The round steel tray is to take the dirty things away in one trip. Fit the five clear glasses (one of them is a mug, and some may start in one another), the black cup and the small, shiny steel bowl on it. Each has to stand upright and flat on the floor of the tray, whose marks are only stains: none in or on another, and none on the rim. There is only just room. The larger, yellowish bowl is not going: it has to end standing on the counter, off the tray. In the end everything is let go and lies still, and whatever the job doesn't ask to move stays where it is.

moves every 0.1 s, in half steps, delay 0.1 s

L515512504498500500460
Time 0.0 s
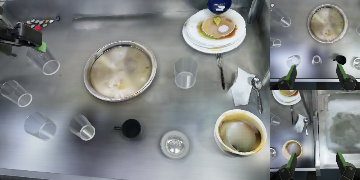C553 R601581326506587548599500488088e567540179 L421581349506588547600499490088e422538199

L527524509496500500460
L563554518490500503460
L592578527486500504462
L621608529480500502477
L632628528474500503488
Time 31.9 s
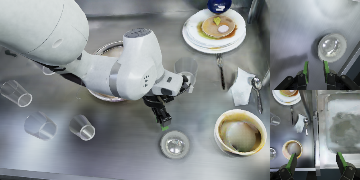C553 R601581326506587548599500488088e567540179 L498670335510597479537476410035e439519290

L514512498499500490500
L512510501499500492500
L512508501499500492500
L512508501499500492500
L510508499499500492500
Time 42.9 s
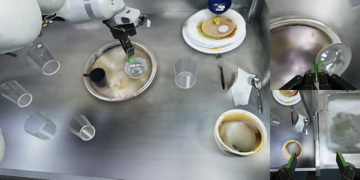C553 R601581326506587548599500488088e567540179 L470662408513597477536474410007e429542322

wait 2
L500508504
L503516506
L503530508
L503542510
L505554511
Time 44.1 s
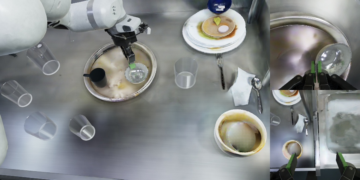C553 R601581326506587548599500488088e567540179 L470671408513597478537474411007e429545325

L508516519
L508514519
L508514519
L508514519
L508512517
L506512515
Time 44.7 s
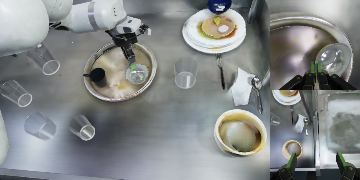C553 R601581326506587548599500488088e567540179 L470672409513597478536475410007e430546325

L503508510500500498527
L501504506500500498527
L500500500500500500527
L500498498500500500517
L500498496498500500505
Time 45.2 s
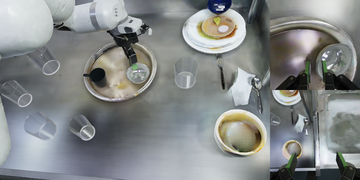C553 R601581326506587548599500488088e567540179 L471673411514597478536475410034e430548327

L500498496
L500498496
L500498496
L500498496
L500498496
L500498496
hold
L500484498
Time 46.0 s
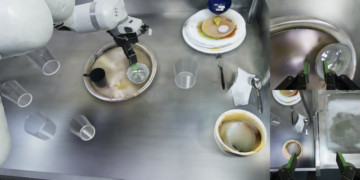C553 R601581326506587548599500488088e567540179 L471673410514597478536474410033e430548327

L500468496
L499448494
L501428490
L496404484
L490384481502496500500
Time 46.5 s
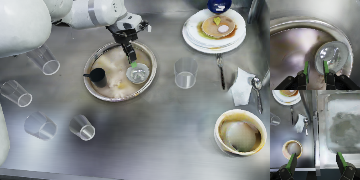C553 R601581326506587548599500488088e567540179 L470667411513597477536474410033e429545324

L457374481506490499500
L425372479508484501500
L378392479510478503500
L346412477510472503500
L328438477515468504500
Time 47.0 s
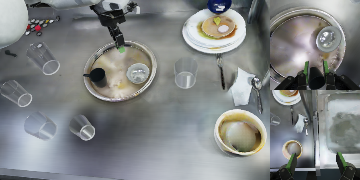C553 R601581326506587548599500488088e567540179 L455645414509598484543482412033e426535315

L324456480517466504500
L327472485521466503500
L329482489523464505500
L330490493523464505500
L330494495523464507500
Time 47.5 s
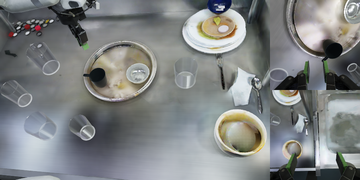C553 R601581326506587548599500488088e567540179 L419639415505600497562494422033e419528307

L330496497523466507500
L331496499521468507500
L347496499519470508500
L363496499517474508500
L397498499515480506500
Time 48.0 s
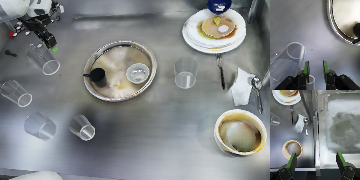C553 R601581326506587548599500488088e567540179 L386638417499600508576506435033e413527305

L425502499513486504500
L460506499508490503500
L482510498506494501500
L494510499
L496510499
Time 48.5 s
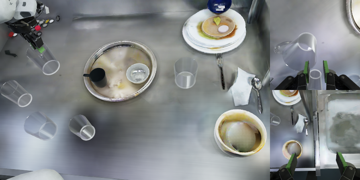C553 R601581326506587548599500488088e567540179 L377637418496599512579510439033e411527304

L498508498
L498508498
L498508496
L497506494
L497502494
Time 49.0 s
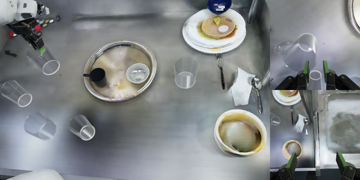C553 R601581326506587548599500488088e567540179 L376639418496599513580511440033e411527304

L500498496
L502496498
L504494500
L504494498
L502494498
